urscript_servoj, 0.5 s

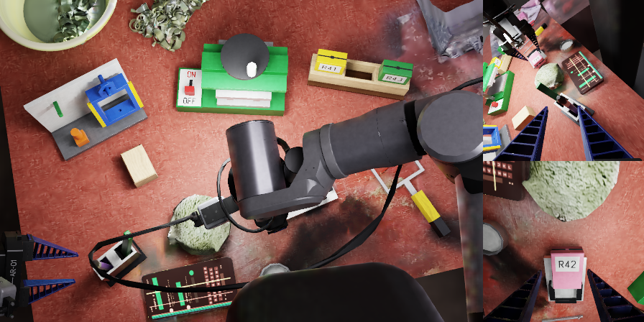R joints -94 -29 98 -97 99 -66 78, 304 -25 72, 0 0 -100, 96 27 0, 65. L joints -4 83 -33 -81 -28 -76 67, 219 297 154, -5 -88 -47, -87 27 -42, 44. Camera 133 36 1120, 23 -3 -97, -12 -99 0
servoj([-1.6429, -0.5018, 1.7090, -1.6999, 1.7337, -1.1481, 1.3586]) # right
rq_move(94) # right
servoj([-0.0737, 1.4556, -0.5697, -1.4189, -0.4945, -1.3256, 1.1615]) # left
rq_move(147) # left

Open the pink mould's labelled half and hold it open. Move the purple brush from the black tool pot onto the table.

rq_move(91) # right
servoj([-0.0301, 1.2729, -0.7051, -1.1268, -0.2471, -1.4000, 1.0076]) # left
rq_move(146) # left
